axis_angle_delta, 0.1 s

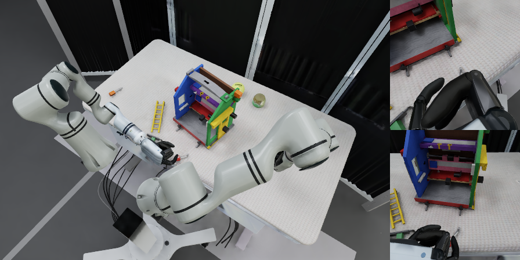R 413 -287 164, 55 82 -16, 15 -28 -95, 28, tips -16 96 111, -32 121 134, -29 87 77, -41 86 60, -60 81 54. L 225 8 77, 68 -35 -64, -56 -82 -14, 34, tips 18 93 114, 42 120 139, 36 84 80, 48 85 63, 64 81 53. Camera -136 -338 976, 46 31 -83, 57 -82 0

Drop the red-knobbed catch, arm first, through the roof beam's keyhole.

right position: 0.0 0.0 0.0; rotation: -0.87 -0.40 0.30 0.1; gripper: 3.4; thumb: 0.0 0.0 0.0; index: 0.0 0.0 0.0; middle: 0.0 0.0 0.0
left position: -0.6 0.0 -1.4; rotation: -0.84 0.28 0.46 2.1; gripper: 4.1; thumb: 0.0 0.0 0.0; index: 0.0 -0.1 0.0; little: 0.0 0.0 0.0
